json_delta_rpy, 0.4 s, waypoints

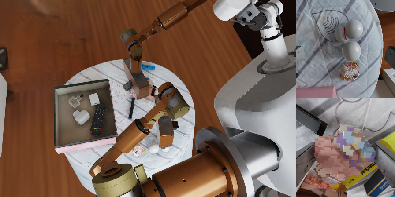R 475 23 25, 9 -3 -100, 95 -28 10, 56. L 221 113 98, 0 0 -100, -81 59 0, 84. Camera -84 460 1005, 42 -38 -83, -67 -74 0

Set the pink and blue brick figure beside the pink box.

{"right": {"position": {"x": -1.3, "y": -1.5, "z": 10.0}, "rotation": {"roll": -0.3, "pitch": 0.2, "yaw": 0.1}, "grip": 0.19}, "left": {"position": {"x": 5.6, "y": 0.3, "z": 2.0}, "rotation": {"roll": -3.1, "pitch": 0.4, "yaw": 0.2}}}
